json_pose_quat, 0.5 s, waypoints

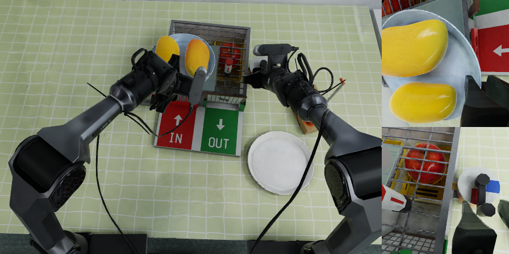R 469 -188 106, 63 6 -77, 9 -100 -1, 41. L 399 62 136, 37 -10 -92, -89 26 -38, 20. Camera -6 0 850, 38 2 -92, 4 -100 0
{"right": {"position": [0.469, -0.188, 0.106], "rotation": [0.021, -0.941, -0.038, -0.336], "gripper": 0.041}, "left": {"position": [0.399, 0.062, 0.136], "rotation": [0.121, -0.591, 0.783, -0.153], "gripper": 0.020}}

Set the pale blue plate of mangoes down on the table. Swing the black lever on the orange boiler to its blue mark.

{"right": {"position": [0.470, -0.190, 0.106], "rotation": [0.019, -0.941, -0.034, -0.337], "gripper": 0.009}, "left": {"position": [0.402, 0.066, 0.134], "rotation": [0.122, -0.594, 0.779, -0.157], "gripper": 0.000}}
